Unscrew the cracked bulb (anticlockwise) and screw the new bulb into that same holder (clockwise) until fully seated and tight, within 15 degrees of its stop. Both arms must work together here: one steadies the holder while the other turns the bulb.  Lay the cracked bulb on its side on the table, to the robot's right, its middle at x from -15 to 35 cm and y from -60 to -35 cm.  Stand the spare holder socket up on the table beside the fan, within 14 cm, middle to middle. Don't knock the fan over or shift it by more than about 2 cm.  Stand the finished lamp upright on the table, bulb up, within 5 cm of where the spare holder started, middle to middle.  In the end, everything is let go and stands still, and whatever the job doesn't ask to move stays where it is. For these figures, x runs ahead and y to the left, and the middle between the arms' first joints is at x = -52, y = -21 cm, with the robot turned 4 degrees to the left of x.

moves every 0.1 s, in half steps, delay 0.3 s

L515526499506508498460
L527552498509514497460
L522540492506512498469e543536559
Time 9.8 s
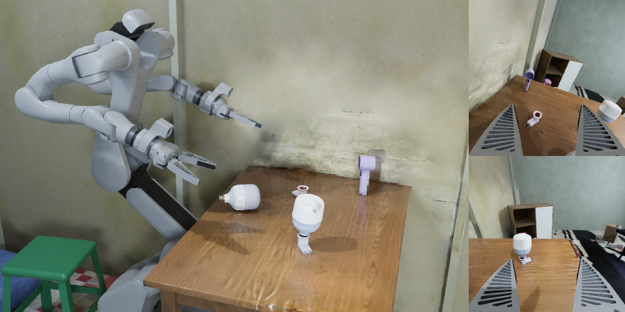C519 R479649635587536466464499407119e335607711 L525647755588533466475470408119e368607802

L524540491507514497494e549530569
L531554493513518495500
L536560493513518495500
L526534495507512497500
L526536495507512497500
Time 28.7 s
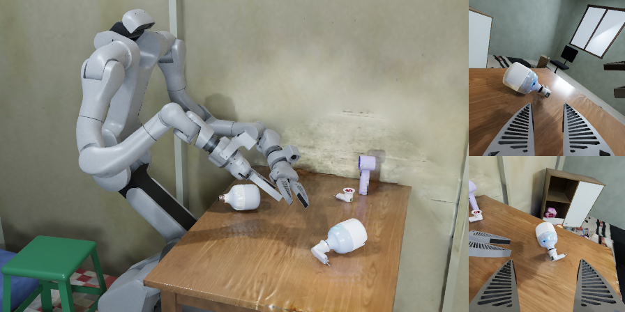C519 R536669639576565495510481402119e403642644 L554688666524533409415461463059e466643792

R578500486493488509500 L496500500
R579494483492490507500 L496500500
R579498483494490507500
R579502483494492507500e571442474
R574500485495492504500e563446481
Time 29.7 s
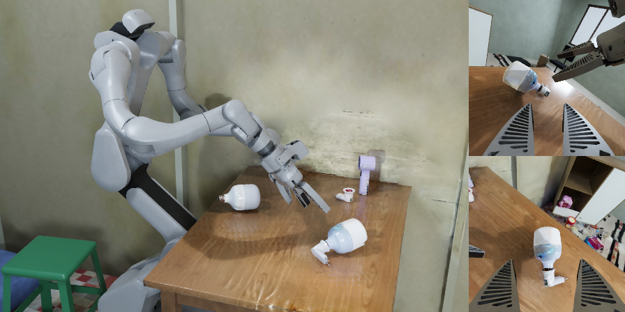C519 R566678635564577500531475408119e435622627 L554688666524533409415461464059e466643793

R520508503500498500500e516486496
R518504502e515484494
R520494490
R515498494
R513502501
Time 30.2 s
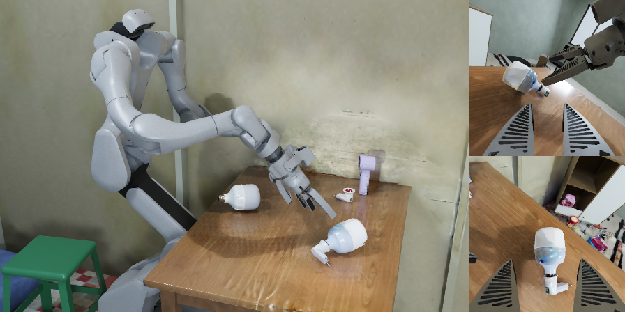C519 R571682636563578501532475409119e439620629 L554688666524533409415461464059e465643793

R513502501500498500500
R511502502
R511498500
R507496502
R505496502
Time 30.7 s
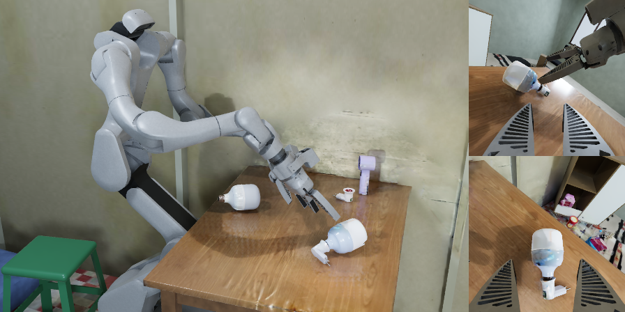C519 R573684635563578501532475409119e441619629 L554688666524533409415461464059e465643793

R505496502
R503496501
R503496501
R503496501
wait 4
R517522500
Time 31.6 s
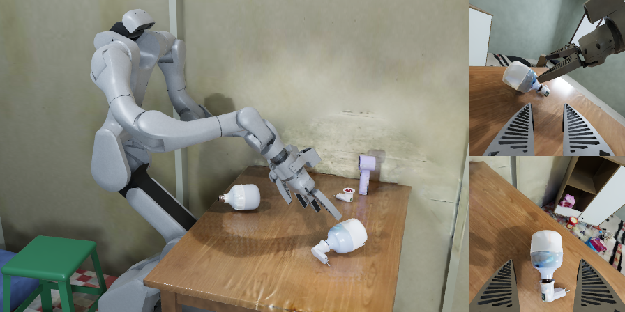C519 R574683635563578501532475409119e443619631 L554688666524533409415461464059e465643793

R536546499
R546554502
R548552503
R536536506
R536536506
R537540503
R529532504
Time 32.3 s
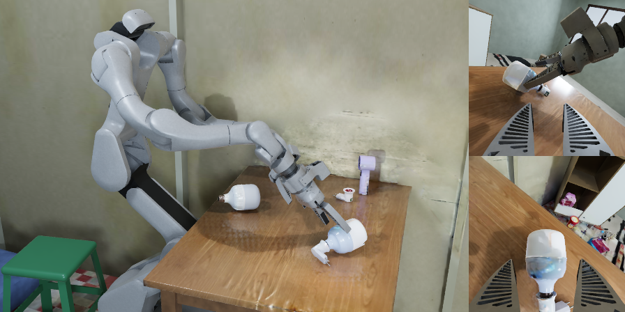C519 R583696635563578501532475409119e449618638 L554688666524533409415461464059e465643793

R524520506
R520520503
R514512503500500500492
R506502504500500500492
R501500502500500500484
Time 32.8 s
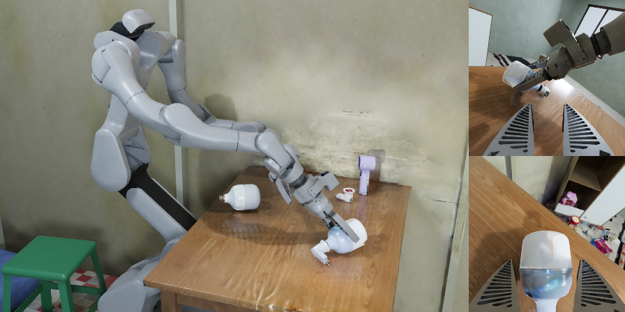C519 R590704635563578501532475409119e456617646 L554688666524533409415461464059e465643793

R500502500500500500484
R500502500500500500484
R500502500500500500492
R498502501500500500492
R498494501500500500492
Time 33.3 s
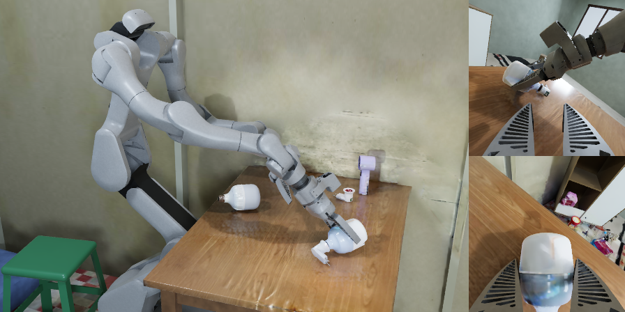C519 R591704636563577501533475409104e457616648 L554688666524533409415461464059e465643793

R497486499
R496474495
R498462494
R499474492
R501488491
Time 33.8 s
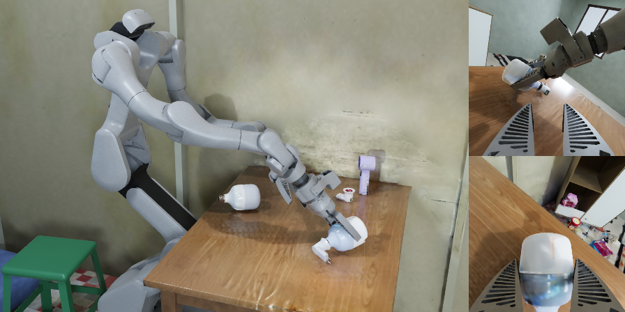C519 R591701637563577501533474409104e457616647 L554688666524533409415461464059e465643793

R500496496
R500496496
R500496496
hold
hold
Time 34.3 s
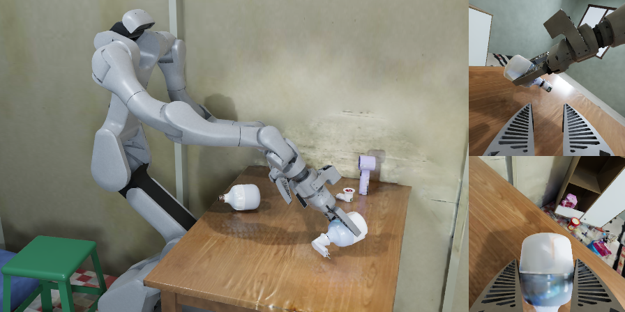C519 R591698636563577501533475409104e456616645 L554688666524533409415461464059e465643793

hold
R494492507502502493490
R488484515506502487490
R467490525509502479490
R457484529513504472490
R450488538514504469490
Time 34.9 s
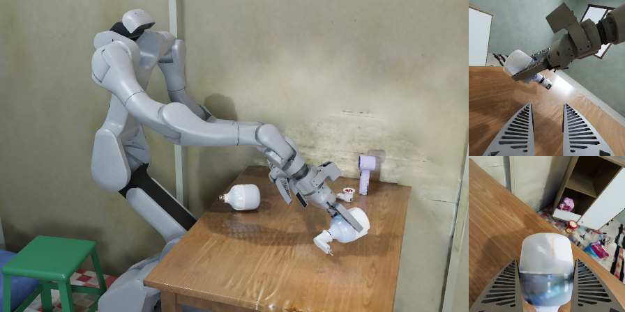C519 R592693637568573502530474408104e450619642 L554688666524533409415461464059e465643793

R449490540514504469490
R452486543516504468490
R454482543516504468490
R454482543516502468490
R454480543516502468490
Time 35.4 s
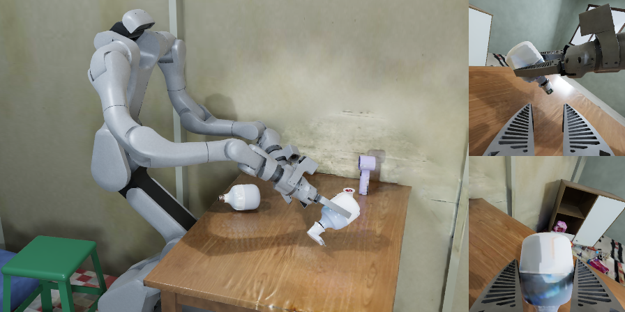C519 R584683644587549505518478404104e427632636 L554688666524533409415461464059e465643793

R455476540515504467490
R458474541515504467490e435536548
R460474542516504468490e448532556
R461480544517504470490
R474492527509502484490
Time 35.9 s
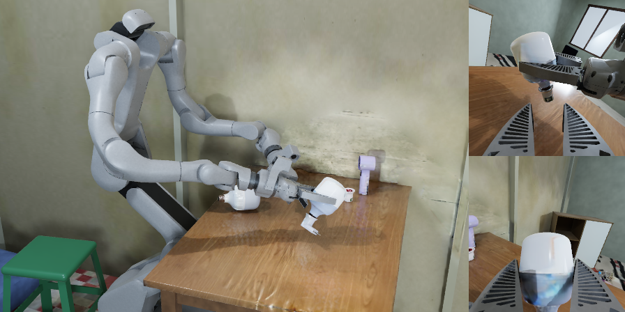C519 R576673653598519507509486401104e409641641 L554688666524533409415461464059e465643793

R486506514
R495506508
R496504508
R495504508
R496504506
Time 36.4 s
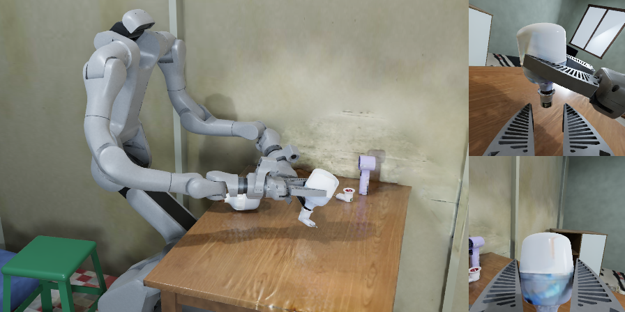C519 R571670658600506505506492401104e403645648 L554688666524533409415461464059e465643793

R498502505
hold
hold
hold
hold
L508510476
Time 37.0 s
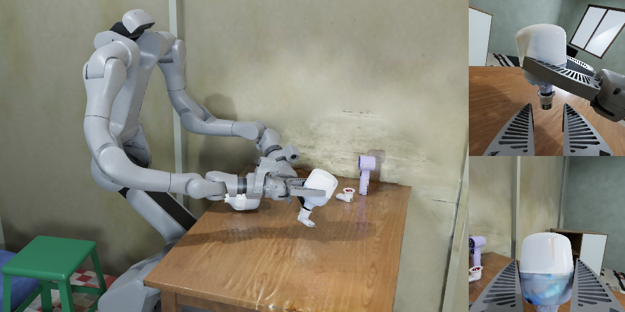C519 R571670659600506506506492401104e403645648 L554688666524533409415461464059e466643791

L514516456
L518508461
L519504470
L517506470
L514506474
L513504478
L511502483
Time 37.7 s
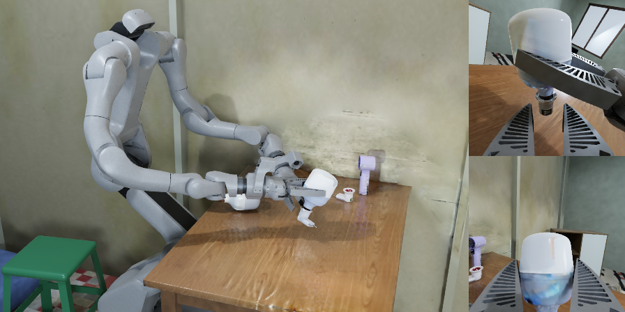C519 R571670659600506506506492401104e403645648 L556692658523533409416460464059e470642786

L508500488
L507500491
L507502491
L508502488
L508502488
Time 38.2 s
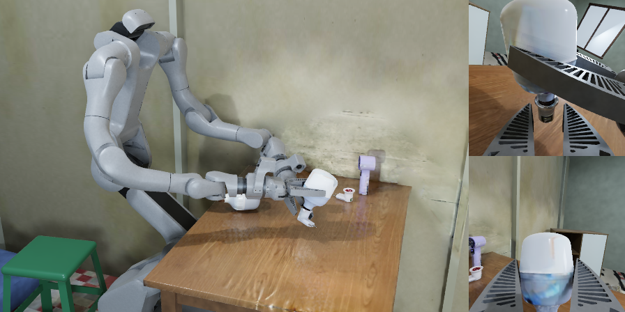C519 R571670659600506506506492401104e403645648 L557693654523533409416460464059e473641783

L507502489
L506500493
L506498498499498498460
L506498498501498497460
L504500499501500497461
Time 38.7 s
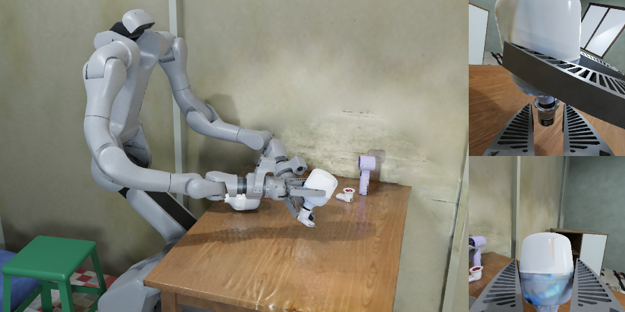C519 R571670659600506506506492401104e403645648 L558693652523533409416460464059e474641781

L502498499499500498466
L502498499500500500466
L502498499500500500466
hold
hold
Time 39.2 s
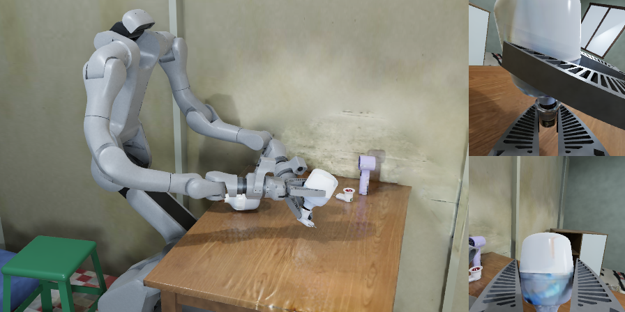C519 R571670658600506506506492401104e403645648 L558693651524533409416461464035e474641781

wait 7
R500500500500500500518
R500500500500500500518
R500500500500500500513
hold
hold
hold
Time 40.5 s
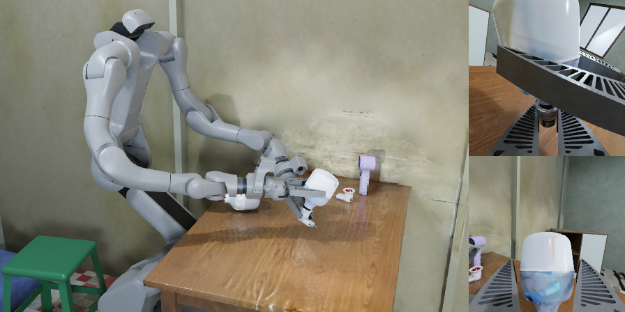C519 R571670658600506506506492401119e402645648 L558693651524533409416461463035e474640781

hold
R471498496
R440496494
R443502489
R440502488503502503500
R434496482508502504500
R425502483507500506500
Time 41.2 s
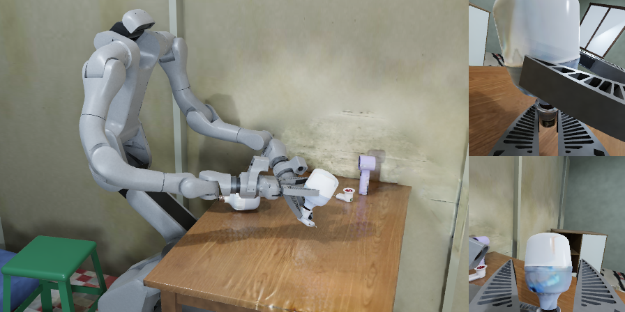C519 R563670659600507506507492401119e395643645 L558693651524533409416461463035e474640781

R453504488
R454502481509502507500e455482487 L500500500502502495490
R443496468518502513500e442472477 L502500499505502490490
R437506479518500515500 L504502500504502488490
R436510477520498518500 L507504502507504485490
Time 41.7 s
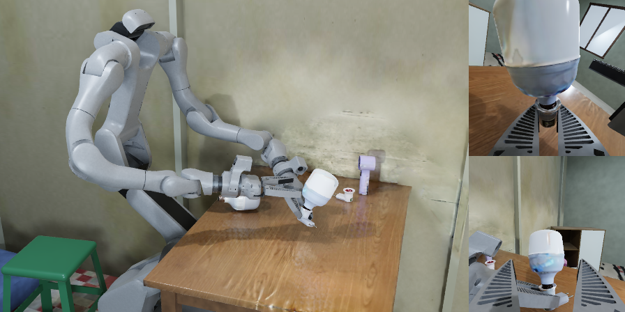C519 R550667654599509505505499400119e381638639 L558693651524533409415462464035e474640781

R435506469525500521500 L507506502509506479490
R450506480516498515500 L509500501506504483490
R449510483516498515500 L511500500508504480490
R441504468522500519500 L510504498511508472490
R450508480515498518500 L511500500508506476490
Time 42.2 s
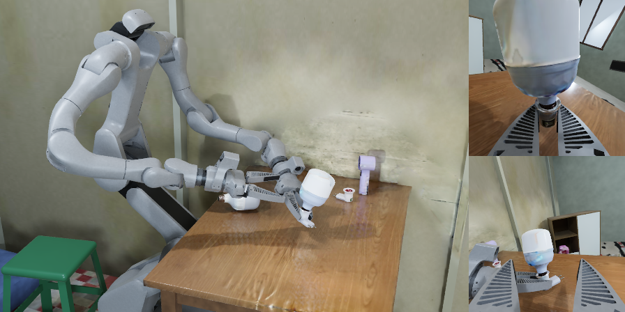C519 R535666647597521508504519402119e369628631 L558694651524535409409475466035e475640782

R446516486515498518500 L513500501510504475490
R439506474524500519500e460442483 L513504500512506470490
R447514483519498516500e466460495 L511500500509506478490
R445528490520498520500 L513500501510506475490
R447514477528500524500 L513502500513510467490
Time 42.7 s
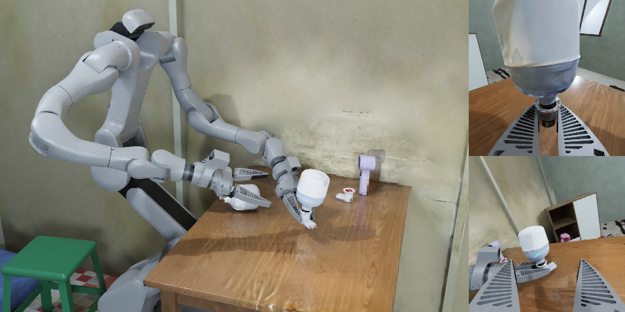C519 R524662638594531512500537407119e361615624 L559694650526537411404499471035e476639783

R462526489526498524500 L512502498514510463490
R483538500523498521500 L517500500514510463490
R506520500516500513500e523514494 L515500499514510463490
R519506499509500507500e525522497 L517500500514510463490
R523500498508502504500 L513500500514510463490
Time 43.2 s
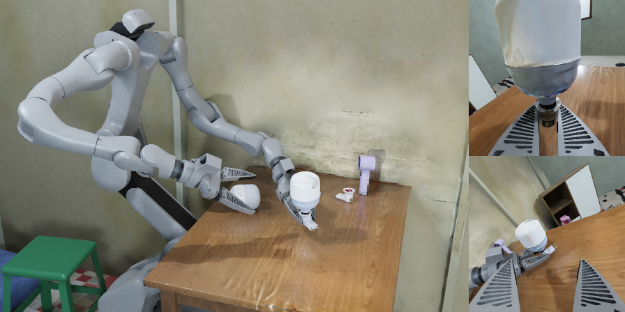C519 R514667635588544521492556417119e358608622 L560696649529539412406527481035e479637784

R525498497505502502500 L515498499514510463490
R523500500506500504500 L514498497512510464490
R523500498506500504500 L516498498512510464490
R523500498503500503500e526524501 L515498499514510463490
R523502498503500503500e526530505 L514496497514510463490
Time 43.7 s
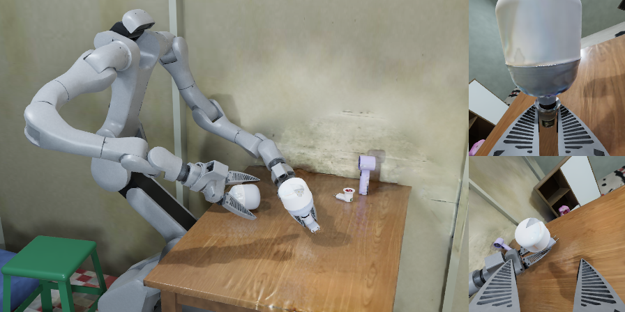C519 R518670637585547525488562422119e363611620 L562696648533540414419558495035e482635785

R523498498505500502500 L512496498511510466490
R522496496505502502500 L512496498509508471490
R518496497 L511498500508506476490
R511494496 L508496499505504485490
R509496497503500501500 L508496499504504488490
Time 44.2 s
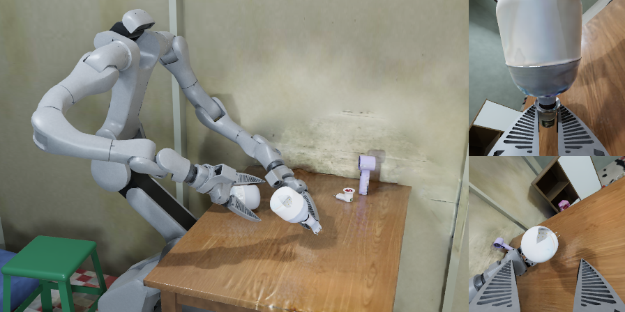C519 R522672638583549527486565425119e368615620 L564697647537539416439579510035e485633785

R510502498e517518504 L508496499504504483490
R515500499503500501500e517520506 L508498499506504481490
R513498500 L506498500505504485490
R511494496 L506496500504502492490
R505496496 L506496500
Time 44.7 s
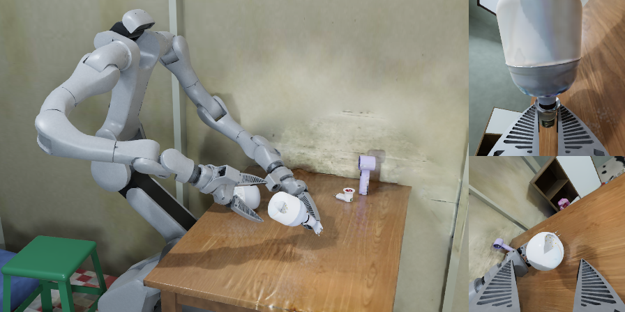C519 R524673639582550528485566427119e371616620 L565697647539538416451586516035e487632785

R503498497 L504496499
R503498497 L504498500
R503498497
hold
hold
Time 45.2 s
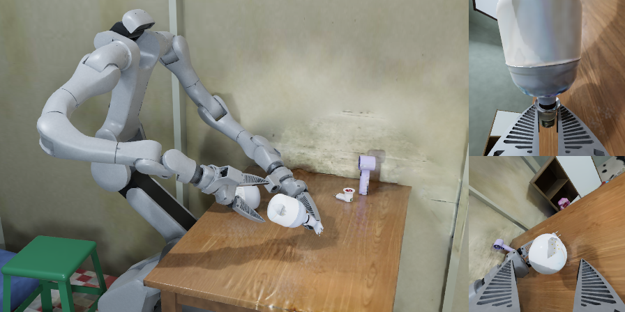C519 R525673638582549528485567427119e372618620 L565697647539538416454587518035e487631784

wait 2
R522516507502500499500
R545534513503500497500
R565518508500500494500
R569504507500502494500
R553500504
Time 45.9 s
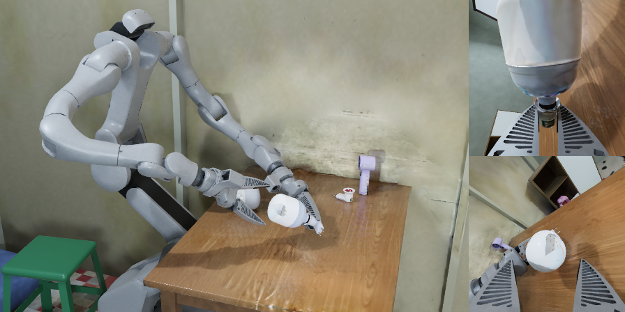C519 R527679641582550529484567428119e375621621 L566697647539538416454587518035e487631784

R537500503
R520500501499500498493
R508498499499500498493
R501498497497500499486
R500498500497500499486
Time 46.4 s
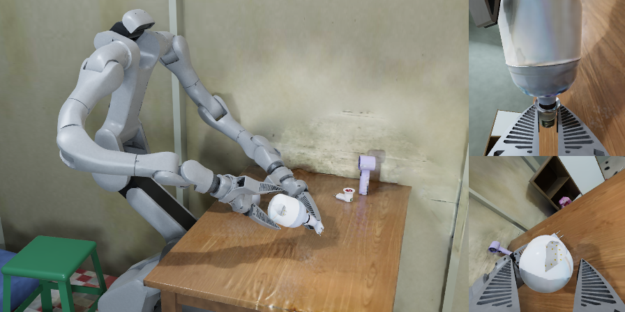C519 R538681643583548529486568428116e384628624 L566697647539538416454587518035e487631784

R500500500499500498486
R499500498500500500486
R499500498500500500493
R500500500500500500493
R499500498463478486493
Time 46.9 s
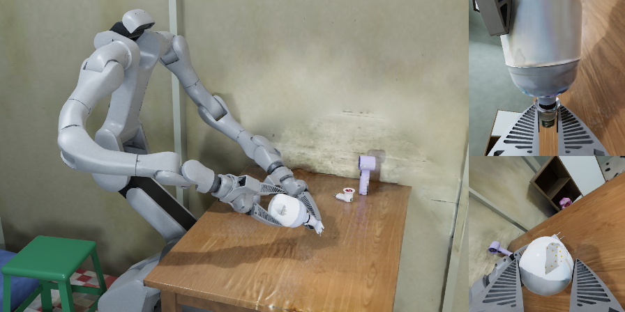C519 R538681643583548528486568428101e385628624 L566697647539538416454587518035e487631784

R499500498424458475490
R501494497412450471490
R501492497412450469490
R503488497413450468490
R504488499413450468490
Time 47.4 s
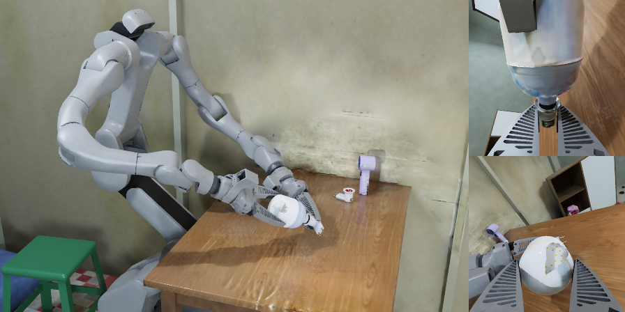C519 R537683642583548528514530406100e384624621 L566697647539538416454587518035e487631784

R504488500413450468490e502486489
R503488503414450470490e502490493
R496488501453472483490
R491486499490492495490 L497498497
R482486496 L497498497
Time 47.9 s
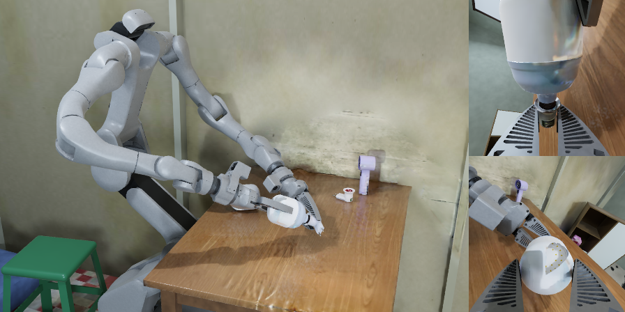C519 R537682641584547527552448432100e383618616 L566697647540538417454587518035e487631784

R476484494 L497498497
R483490496
R485494495e483502506
R487490494e482506509
R478506504
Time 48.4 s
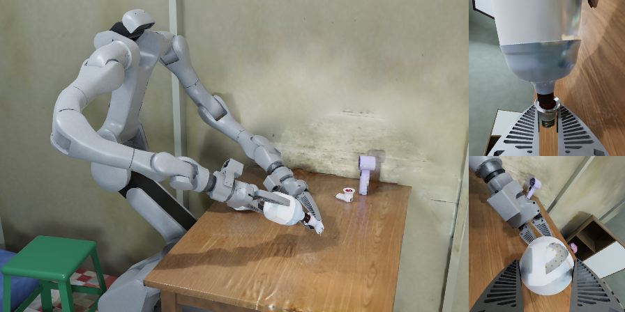C519 R534680640584547528553443437100e380614615 L566697647540538416455587518035e487631784

R482504503
R489494498
R490494497e487510511
R491494499e485516516
R484508504
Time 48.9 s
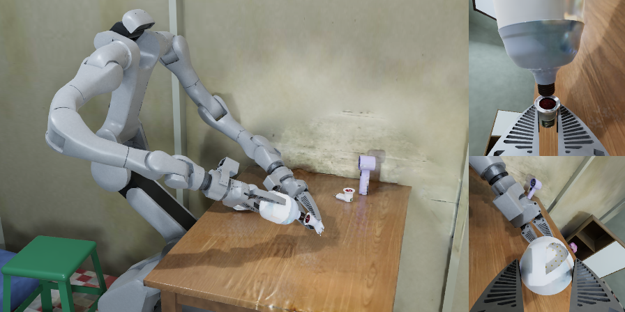C519 R531678639584547528553444437100e377613615 L566697647540538416455587518035e487631784

R489506500
R495502498
Re496510508
Re496512508
R500504500
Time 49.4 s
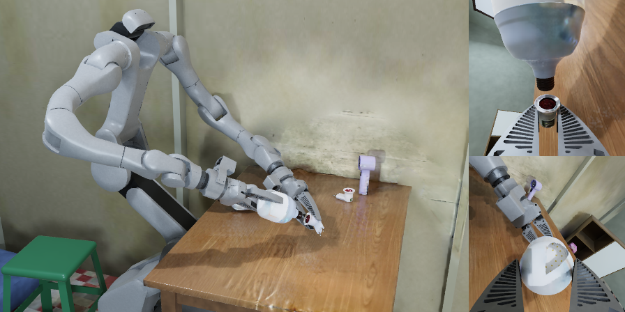C519 R529677638584547528553443437100e375614616 L566697647539538416455587518035e487631784

hold
hold
R503498497
R502496499
R502496499
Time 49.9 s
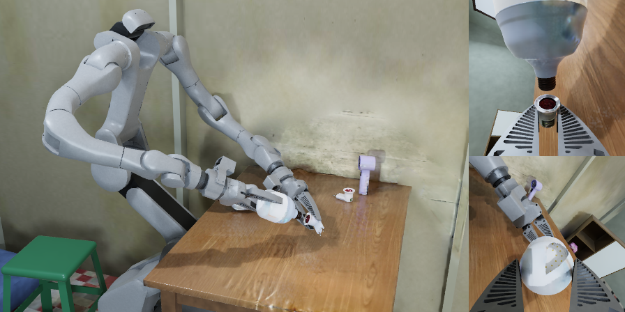C519 R529677639584547528553444437100e374615617 L566697647539538416455587518035e487631784

hold
hold
hold
R498508488506506500490
R495514476514512497490
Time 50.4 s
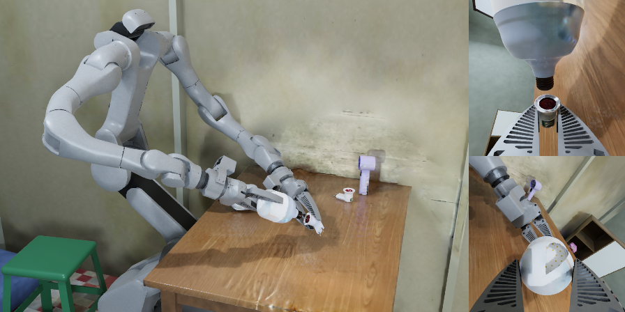C519 R529676638584547528553443437100e374616618 L566697647539538416454587518035e487631784

R489522466523518494490
R487526460529522491490
R486530456531524493490e481546547
R486530456533524492490e487548550
R485532459533522492490
R487530458531522493490
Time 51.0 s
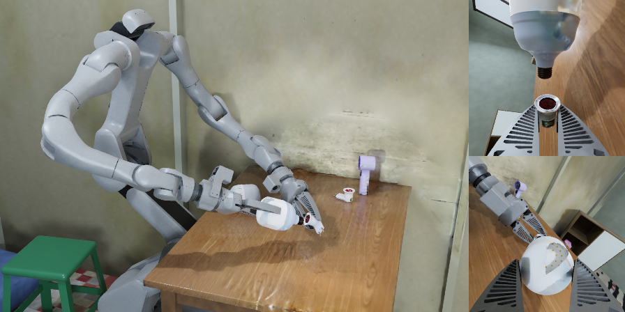C519 R528681629590537522539455420100e371622624 L566697647539538416454587518035e487631784

R487530458531524493490
R487532458531524493490
R487540460529522491490
R491538465525518493490
R497524474519514493490
